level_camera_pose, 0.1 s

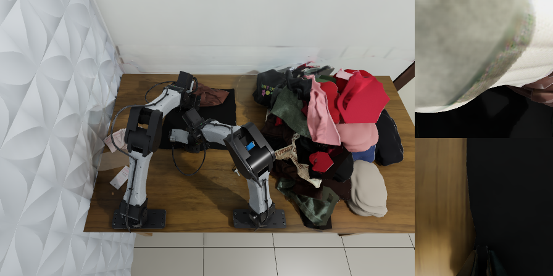R -90 915 440, -46 88 10, 3 -10 99, 9. L -93 896 666, 6 87 49, 99 3 -16, 98. Camera 935, 1 88 47, 100 -1 0
R477729360454588510503490599009 L477724417506587549599503484098

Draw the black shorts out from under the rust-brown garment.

R473724359447584510500488599000 L477724417505587549599503484098
